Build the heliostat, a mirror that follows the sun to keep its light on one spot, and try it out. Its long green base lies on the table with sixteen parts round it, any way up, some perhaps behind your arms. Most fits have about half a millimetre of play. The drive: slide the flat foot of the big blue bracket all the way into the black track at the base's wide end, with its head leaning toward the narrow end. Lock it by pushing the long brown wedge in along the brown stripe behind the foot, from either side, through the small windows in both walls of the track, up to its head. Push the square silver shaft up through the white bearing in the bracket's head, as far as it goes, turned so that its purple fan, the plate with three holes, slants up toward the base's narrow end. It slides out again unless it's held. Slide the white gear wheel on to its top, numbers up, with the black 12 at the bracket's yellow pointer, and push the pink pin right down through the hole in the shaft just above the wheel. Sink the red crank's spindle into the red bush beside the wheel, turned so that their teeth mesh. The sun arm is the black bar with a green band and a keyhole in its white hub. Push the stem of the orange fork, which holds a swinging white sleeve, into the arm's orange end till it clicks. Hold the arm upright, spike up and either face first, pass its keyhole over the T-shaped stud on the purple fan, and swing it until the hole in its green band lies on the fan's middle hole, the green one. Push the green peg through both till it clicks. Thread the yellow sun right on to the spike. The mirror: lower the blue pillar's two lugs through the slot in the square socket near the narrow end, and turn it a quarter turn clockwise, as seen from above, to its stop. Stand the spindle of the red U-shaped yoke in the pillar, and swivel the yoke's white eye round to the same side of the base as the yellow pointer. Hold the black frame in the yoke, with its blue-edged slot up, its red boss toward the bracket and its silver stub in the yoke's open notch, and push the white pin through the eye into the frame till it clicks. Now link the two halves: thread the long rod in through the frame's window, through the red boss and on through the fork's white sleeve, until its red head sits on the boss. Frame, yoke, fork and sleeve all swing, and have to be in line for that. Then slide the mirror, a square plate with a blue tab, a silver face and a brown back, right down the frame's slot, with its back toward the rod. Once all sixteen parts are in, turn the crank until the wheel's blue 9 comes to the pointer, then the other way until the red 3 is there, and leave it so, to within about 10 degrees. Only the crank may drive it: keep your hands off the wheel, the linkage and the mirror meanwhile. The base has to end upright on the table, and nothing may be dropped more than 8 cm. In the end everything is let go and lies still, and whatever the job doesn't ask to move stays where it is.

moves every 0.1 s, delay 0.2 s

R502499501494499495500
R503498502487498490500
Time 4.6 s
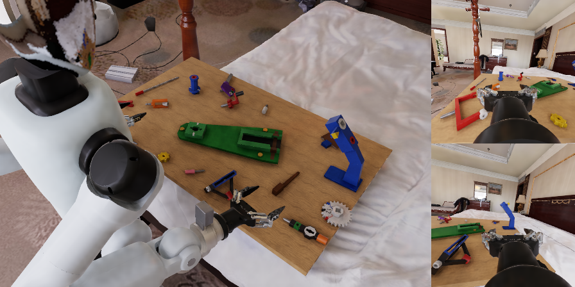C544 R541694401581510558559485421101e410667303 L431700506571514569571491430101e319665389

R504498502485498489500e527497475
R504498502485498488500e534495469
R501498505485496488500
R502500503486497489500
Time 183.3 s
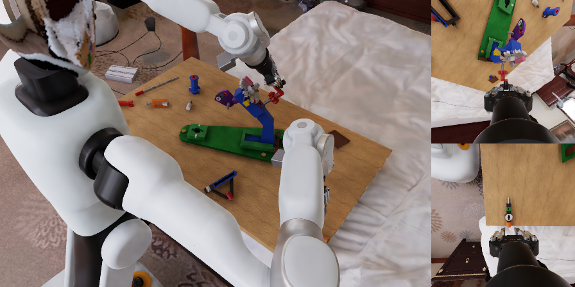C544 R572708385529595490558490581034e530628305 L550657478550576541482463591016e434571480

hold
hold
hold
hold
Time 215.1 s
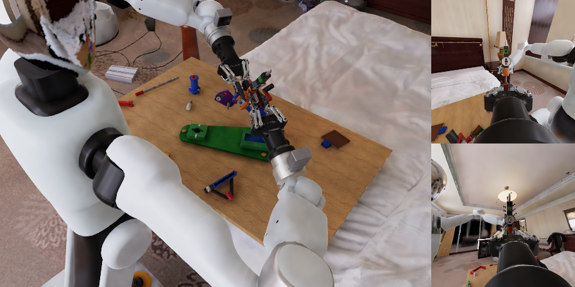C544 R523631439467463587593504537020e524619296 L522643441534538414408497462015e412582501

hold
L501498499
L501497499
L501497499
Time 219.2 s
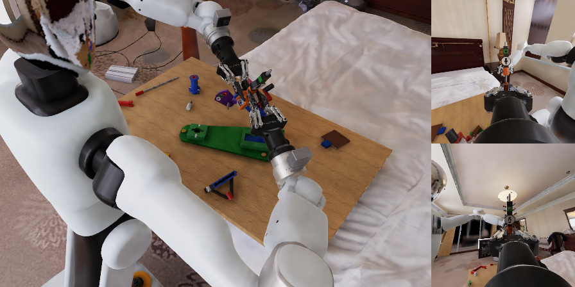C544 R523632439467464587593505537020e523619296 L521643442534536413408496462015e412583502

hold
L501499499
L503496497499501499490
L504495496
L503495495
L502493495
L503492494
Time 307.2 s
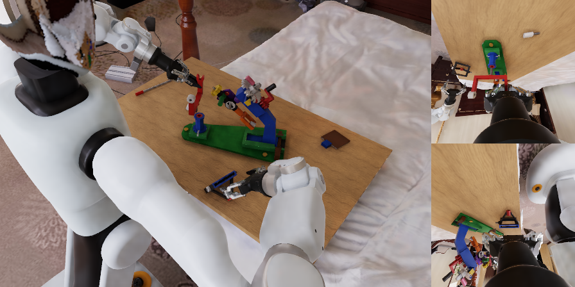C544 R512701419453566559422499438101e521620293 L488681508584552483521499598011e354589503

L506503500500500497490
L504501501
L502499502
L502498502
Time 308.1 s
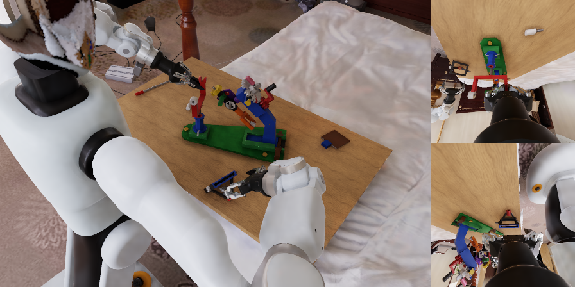C544 R512701419453566559422499438101e521620293 L490682508585549482521499598011e355591505

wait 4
L500503500
L501506499499501500490
L500507498
L500507500
L500507500
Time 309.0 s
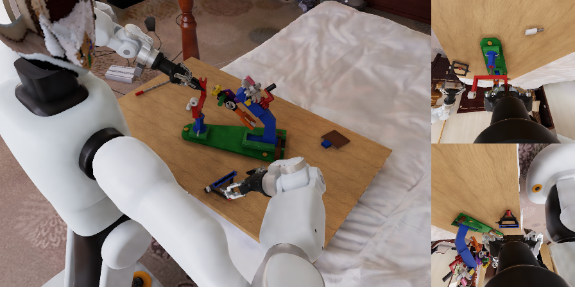C544 R512701419453566559422499438101e521620293 L490683508585549481522499598011e356591506

L499509500
L500500500500500500490
L500500500
hold
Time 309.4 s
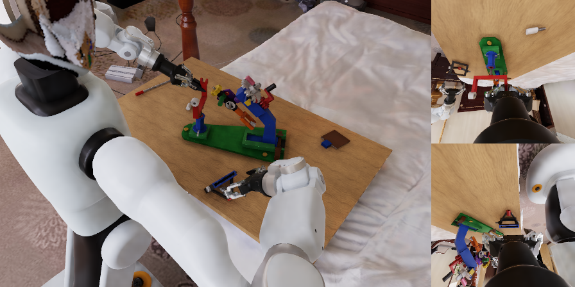C544 R512701419453566559422499438101e521620293 L491684508586547481522499598011e357592506

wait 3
L499500500
L498498500
L497498499501500499490
L497497499
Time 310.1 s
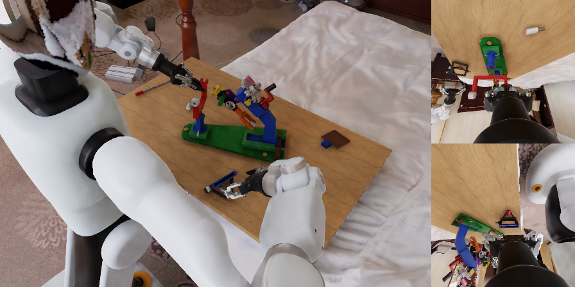C544 R512701419453566559422499438101e521620293 L491684508586548481522499598011e357592506

L498498498
L499498499
hold
hold
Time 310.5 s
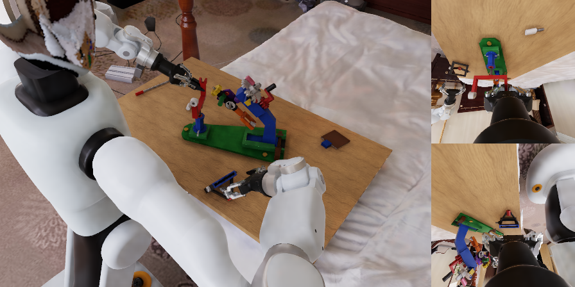C544 R512701419453566559422499438101e521620293 L490683508586547482522498598011e356592506

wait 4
L501502499
L501506499500501500490
L501507499
L501505501
L501506501
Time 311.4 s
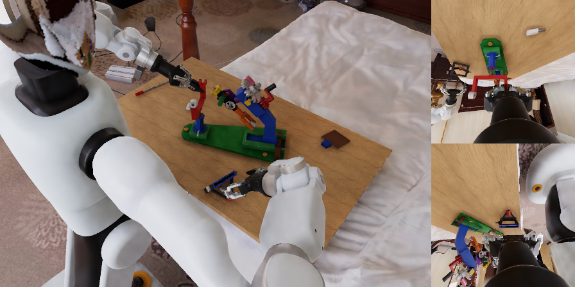C544 R512701419453566559422499438101e521620293 L490685507586547481523498597011e356593506

L501507501
L501507501
L501507501
L501506500
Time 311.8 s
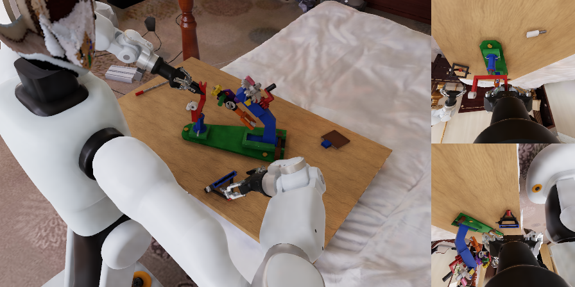C544 R512701419453566559422499438101e521620293 L490687507586547481523498597011e357593507

L501506500
L501506501
L500506501
L501506501
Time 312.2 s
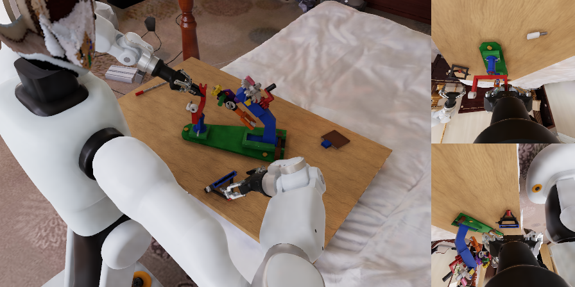C544 R512701419453566559422499438101e521620293 L490690507586547481523498597011e359594507

L501507500
L501507500
L501507501
L501507501
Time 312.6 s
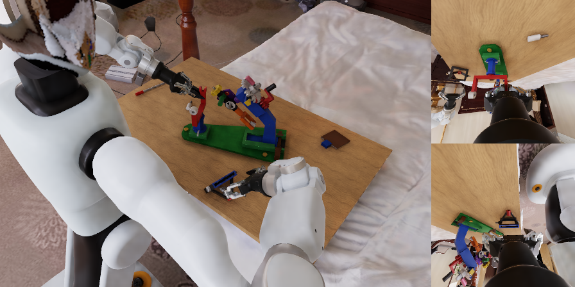C544 R512701419453566559422499438101e521620293 L490692507586547481523498597011e360595508

L500500500
L500500500500500500490
hold
hold
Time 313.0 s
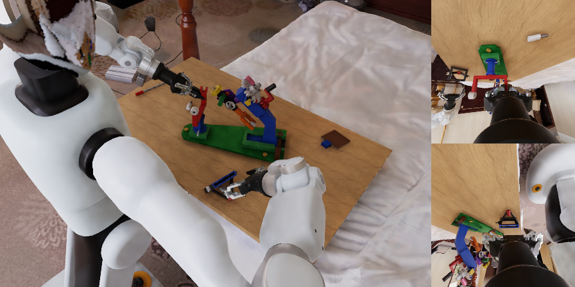C544 R512701419453566559422499438101e521620293 L491692507586546481523498597011e360595508

hold
hold
L500501501500500500534
L500501500500500500534
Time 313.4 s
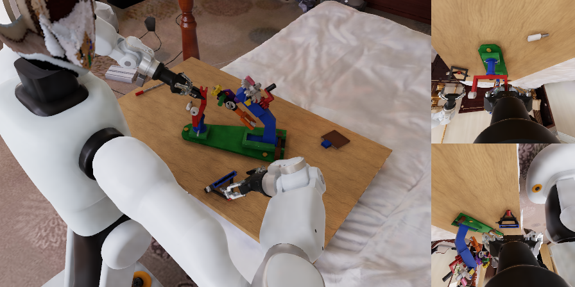C544 R512701419453566559422499438101e521620293 L491692507587546481523498597011e360595508

L500500500500500500527
L500500500500500500510
hold
hold
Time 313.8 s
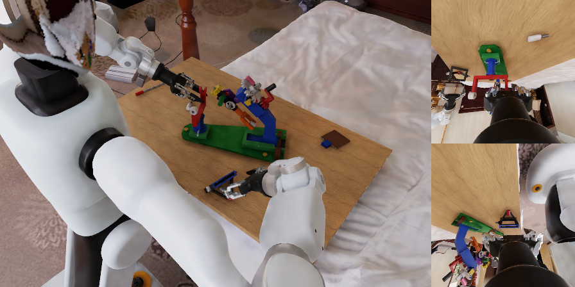C544 R512701419453566559422499438101e521620293 L491692507587546481523498597043e360596509

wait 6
R495508507499500499500
R489515514
R484517514
R486514511
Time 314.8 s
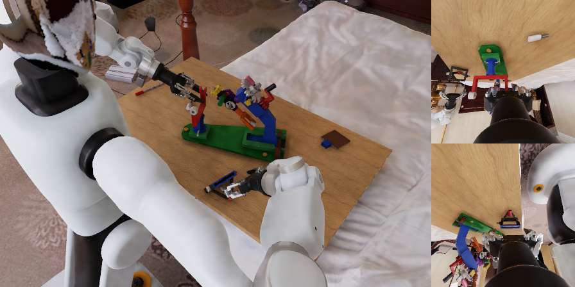C544 R511704422455567559421500439101e523620296 L491692507587546481523498597043e360596509

R489511509499499500500
R492506504
R494505503
R494507505
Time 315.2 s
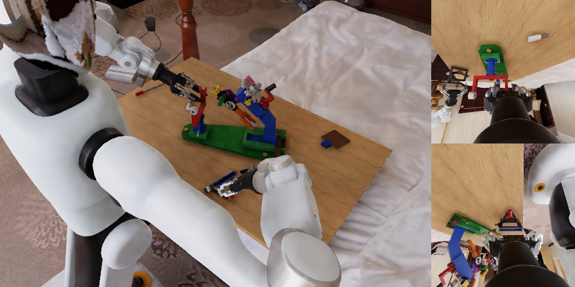C544 R507708426454567558422500438101e528618301 L491692507587546481523498597043e360596509

R494507505
R495506504
R497504502
R496504502
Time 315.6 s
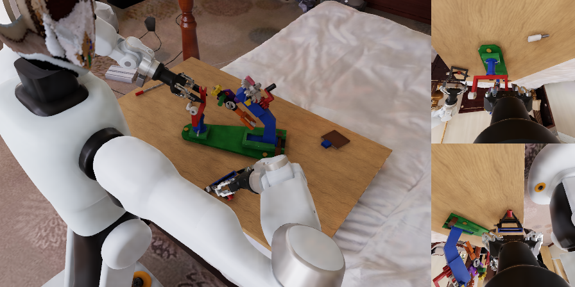C544 R505711428454567558422500438101e530618303 L491692507587546481523498597043e360596509

R496504504
R495504504
R497503502
R498502500
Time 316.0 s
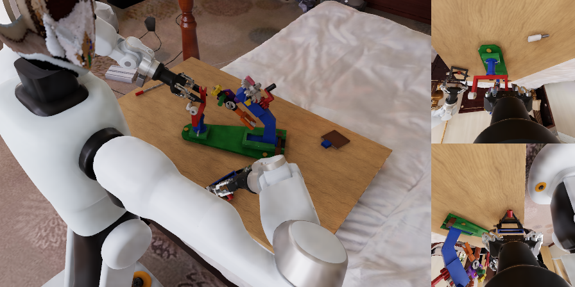C544 R504712429454567558422500438101e531618305 L491692507587546481523498597043e360596509

hold
hold
hold
R500500500499500500460
R500500500499500500460
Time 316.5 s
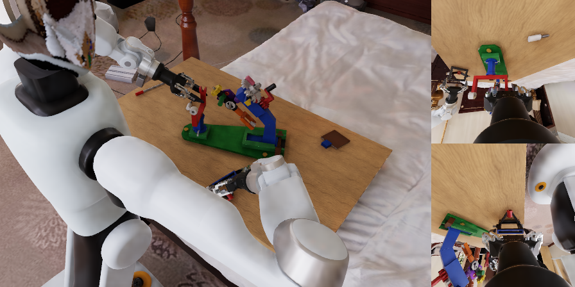C544 R504713429454567558422500438101e531618306 L491692507587546481523498597043e360596509

R500499500500500500460
R500499500500500500460
R500499500500500500460
R500500500500500500460
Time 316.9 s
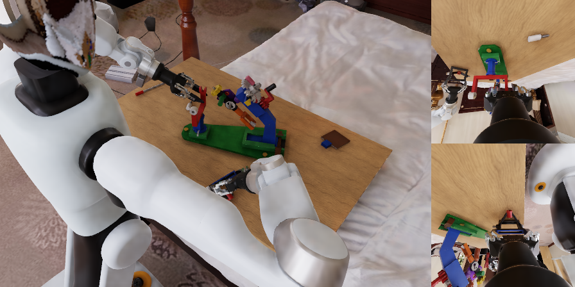C544 R504713429454568557422499438088e532618306 L491692507587546481523498597043e360596509

hold
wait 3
R500488500 L489497503501501500487
R500476500 L479494506501501501487
R496466503500498499490 L479497509504504503490
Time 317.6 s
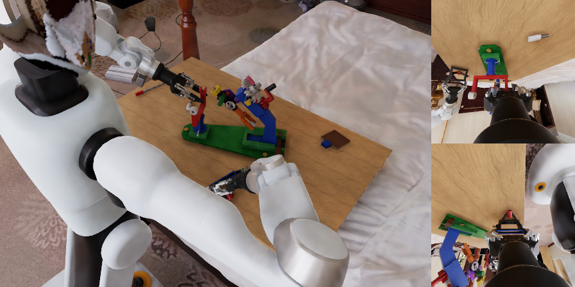C544 R504712428454568557421498438088e531618305 L489692508586546480524497597040e359595508

R492464502500496499490 L484502508507508505500
R490463503500496499490 L488504511508508506500
R488465503500495498490 L492504510508508505500
R485465504500494497490 L495503509507509505500
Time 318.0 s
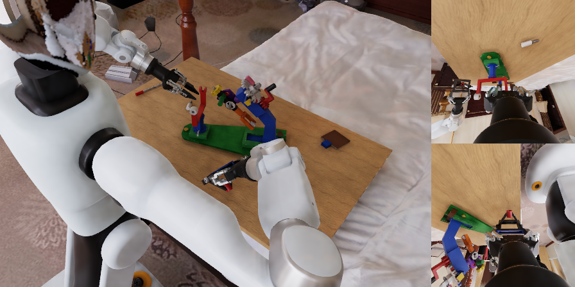C544 R501698429452569554424498435088e529618302 L482692510582553476533491594030e356593506

R484466504499494497490 L496503508507509505500
R488478503499496498490 L498501507505505503500e505496500
R488479506500495498490 L499501505505505503500
R484474508499494498490 L498502506507507505500
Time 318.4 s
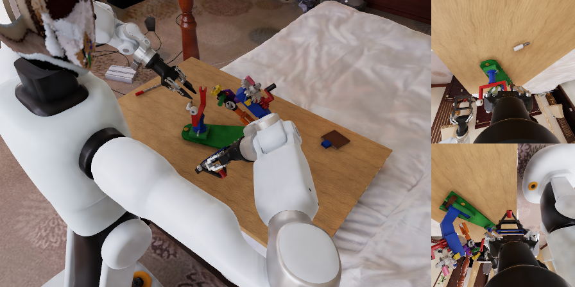C544 R496686430451572550428500430088e530616304 L480693513575560472544486589030e360589506

R482468511499494498490 L498503507508509506500
R488480506500496498490e508499511 L499500506505506503500
R489482510500495498490e510498517 L500500506505505503500
R485479514499494498490 L498503506507507505500
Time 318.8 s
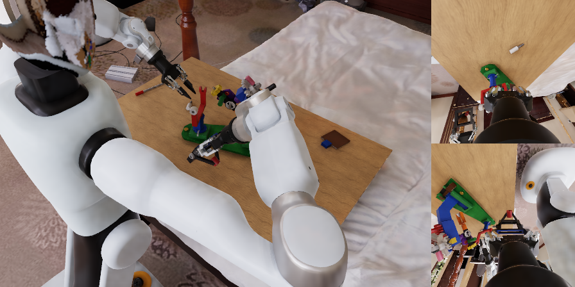C544 R490676433449573546433500425088e534613310 L479694515569567471554481582030e365587506

R483473519499493497490 L498503507508509505500
R490483512500495498490 L499501506505506503500
R492486517500495498490 L500501505505505503500
R489483523499493498490 L498503505506507505500
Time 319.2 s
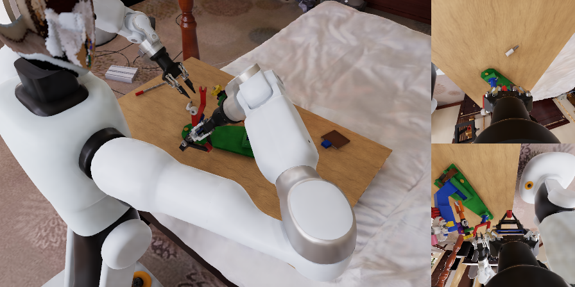C544 R484668438448575540440501420088e539609320 L478695517561573470563478575030e370584506

R487479528499492498490 L498502506507509505500
R493487519500495499490 L500501505505506503500
R495491521500495498490 L499502504505505503500
R492491528499493498490e503477542 L498503505507508505500
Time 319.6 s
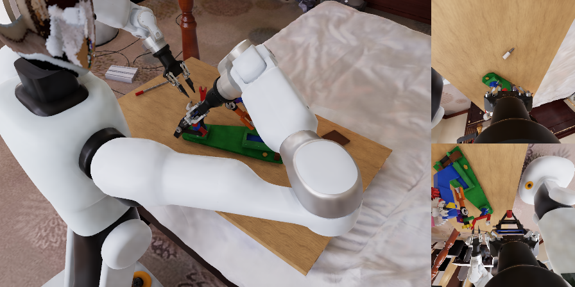C544 R480662447446577534447501415088e543602335 L478696519554579471571476566030e375581505

R490488535500492498490e501473550 L498503506507509505500
R496493522500496499490 L500501505505505503500e507499500
R498498523500496499490 L499502505505505504500
R497501531499493499490 L498502505506508505500
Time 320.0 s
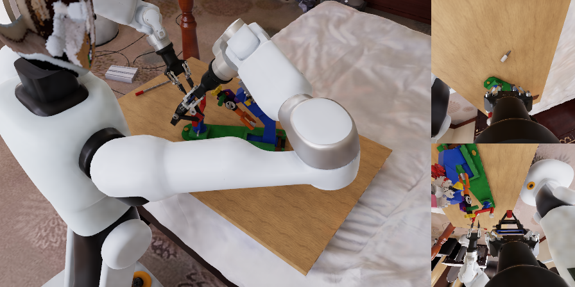C544 R476658457445578529455501411088e544596350 L477697521546584473579475556030e380579505

R496502537499492499490 L499503506507509505500
R500502525500496499490 L500502504505505503500
R502506524500497500490 L499502504505505503500
R501510530500495500490 L498502506506508505500
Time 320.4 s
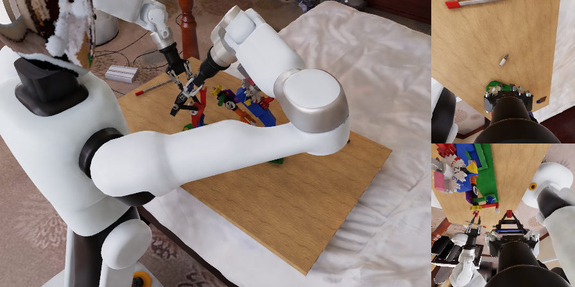C544 R475659468443579523464501407088e543593366 L476698522539589476585475546030e384578504

R502513536499495499490 L498502506507509505500
R503508523499497500490 L499502505505505503500
R505510522500497500490 L499501504505506503500
R507516528500496500490 L498502506507508505500
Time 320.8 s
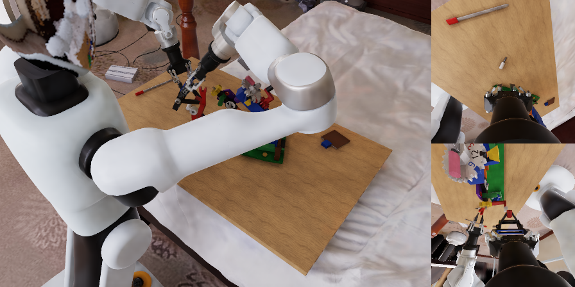C544 R475662479442579518470501404088e541594379 L475699524531593480591477535030e389576503

R507520532499496500490 L499502506507509505500
R507513521 L499502504505505503500
R516512515500499500490 L498503505505505504500
R523515513 L496503506507508505500
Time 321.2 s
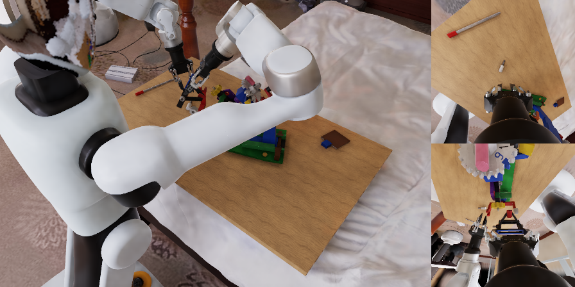C544 R477668489441579515475500403088e538597389 L475700526524596485595479524030e394574501

R525518514499500499490 L498502505507509505500
R516511509e495500510 L499501503504505503500
R507504505 L498503505506507505500e508500499
R503501501 L496504509510512507500e513499496
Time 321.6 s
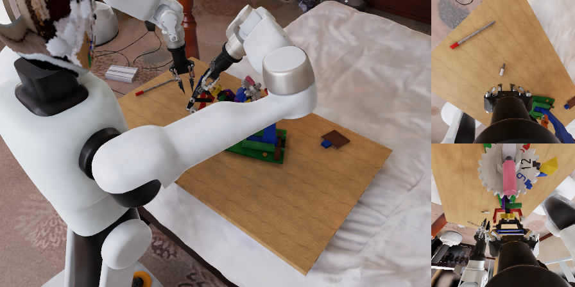C544 R484673493441579514477500403088e537599393 L474701528517598491598484513030e398573499

L499504507511514508500
L498504507511514508500
L498508504507509505500
L498510501503504503500
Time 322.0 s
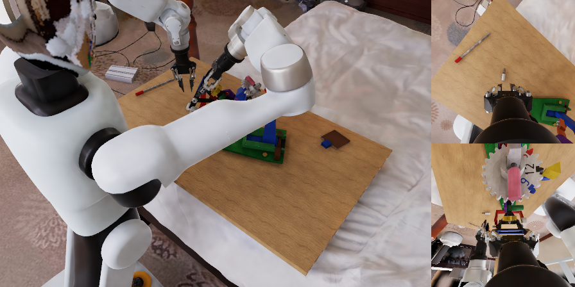C544 R485673494441580514477500403088e536599394 L473702533506600505600494492030e404572498

Re497492502 L497510502502502502500e513500496
Re497491502 L499508503502502502500e513499494
L498507503502502502500
L499508503502502502500
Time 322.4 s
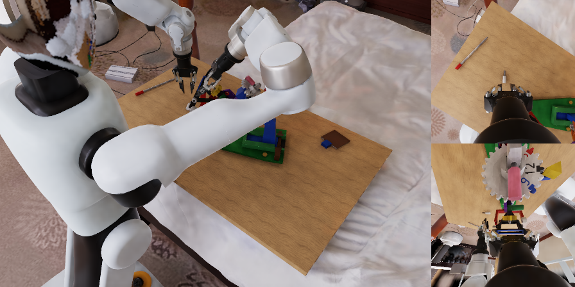C544 R485673494441580514477500403088e536597394 L472706533504600508599498487030e408572496

L499507503502502501500
L499504502
L499501501e504498497
L499501500e504498497
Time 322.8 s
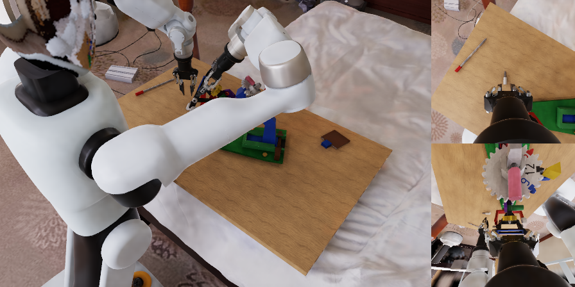C544 R485673494441580514477500403088e536597394 L472708534503599510599499485030e411572495

hold
hold
hold
hold
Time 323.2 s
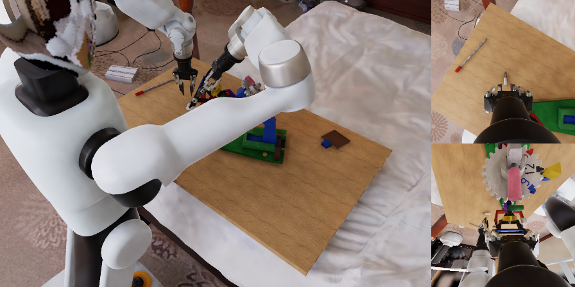C544 R485673494441580514477500403088e536597394 L472708534502599510599499485030e412572495

R500502500
R499503500500499500490
R499505499
R499505499
R500504499
R500502499
Re498497502
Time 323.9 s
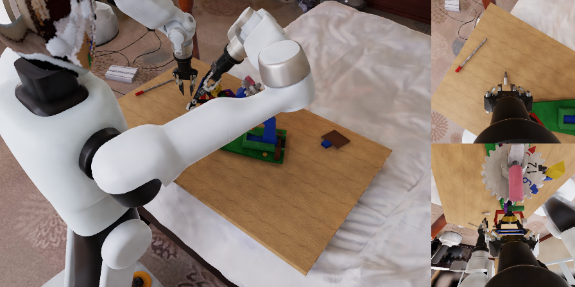C544 R485674494441580513478500402088e536597395 L472708534502599510599499485030e412572495

Re498497502
hold
hold
hold
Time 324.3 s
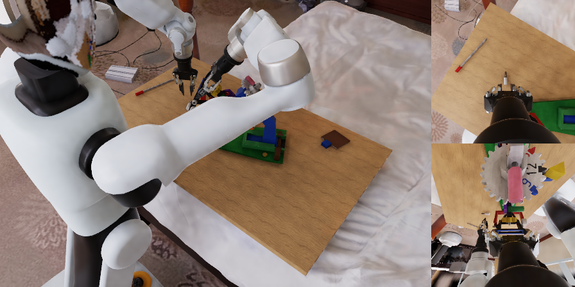C544 R485675493441580513478500403088e535596395 L472708534502599510599499485030e412572495

R500503500
R500506500
R500508500
R500508500
R500508500
R501508500
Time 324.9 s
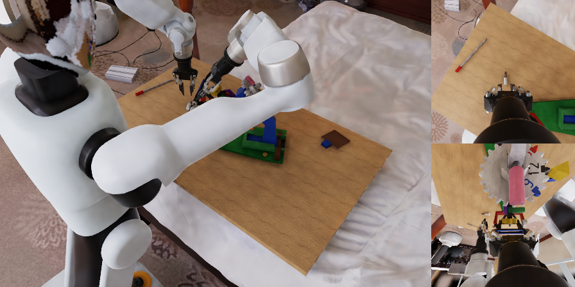C544 R485677494441580513478500402088e536597395 L472708534502599510599499485030e412572495

R501508499
R501508500e498499503
R500508500e498498504
R501504500
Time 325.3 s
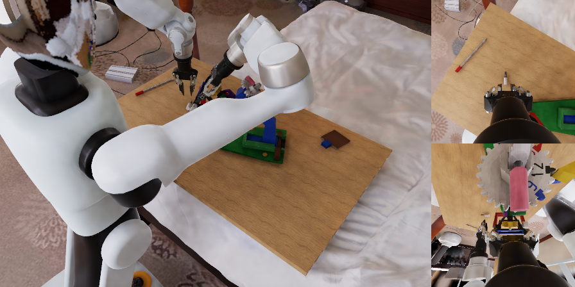C544 R485680494441580513478500402088e536598395 L472708534502599510599499485030e412572495

hold
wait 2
L500513501501502501500
L500523502501503501500
L498523501
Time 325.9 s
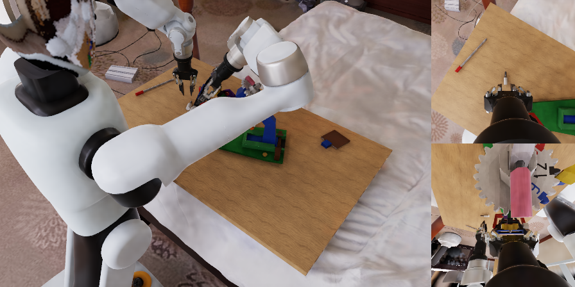C544 R485681493441580513478500402088e535598396 L473709535503599511599499483030e413573495

L499517504500501500500
L501515504
L500514503e512506499
L500511503e512504497
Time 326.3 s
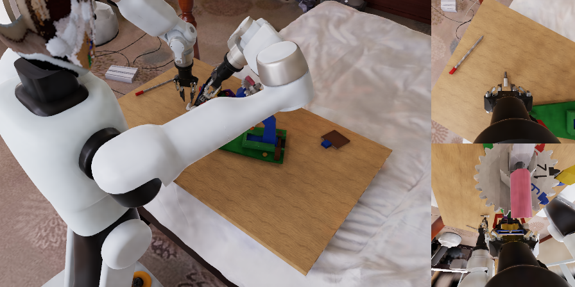C544 R485681494441580513478500402088e535598396 L472718535502599511598500481030e416576497

L499508503
L499508502
L500508502
L500507503
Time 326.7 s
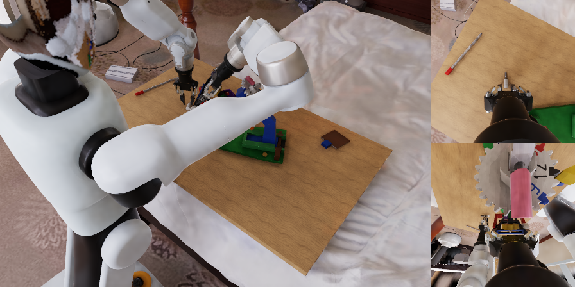C544 R485681494441580513478500402088e535598396 L472721535502599511598500481030e419579497

L500507503
L501504503e506502498
L500502502e505500497
hold
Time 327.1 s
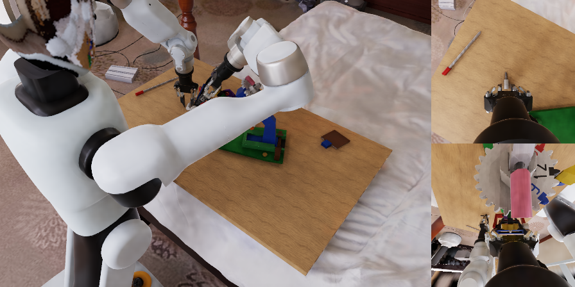C544 R485681494441580513478500402088e535598396 L472724535502599511598500481030e420580497

hold
hold
hold
L501499501500501500470
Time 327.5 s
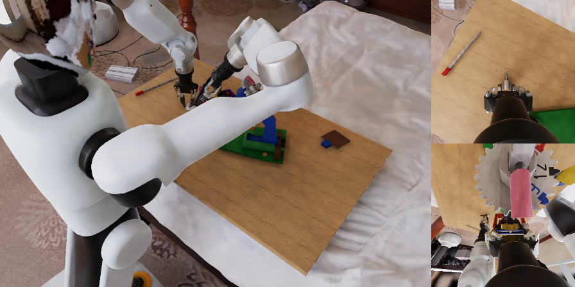C544 R485681494441580513478500402088e535598396 L472724535502599511598500481030e421580497

L501499501500501500470
L500500501501500500481
L500500501500500500485
L500500499500500500485
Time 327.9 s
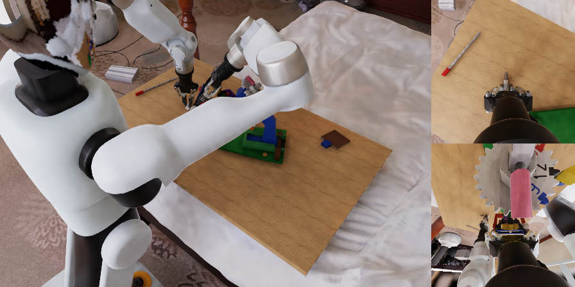C544 R485681494441580513478500402088e535598396 L472724536502599511598500481016e421580497

L500500500500500500485
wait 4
L500489500
L500479500
L497467490
